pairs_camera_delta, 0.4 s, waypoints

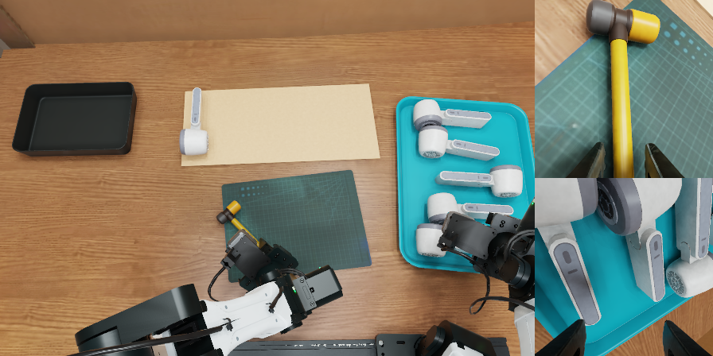R 409 106 685, 30 -10 95, 26 -95 -18, 47. L -18 144 774, -25 -40 88, 70 -71 -12, 25. Camera 801, -2 -35 -94

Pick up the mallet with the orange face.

R: position x=-11 y=+6 z=+12 rotation rx=-0.9 ry=-1.2 rz=-10.3 grip=-1 | L: position x=+0 y=-1 z=+0 rotation rx=-0.3 ry=-0.2 rz=-0.1 grip=-1
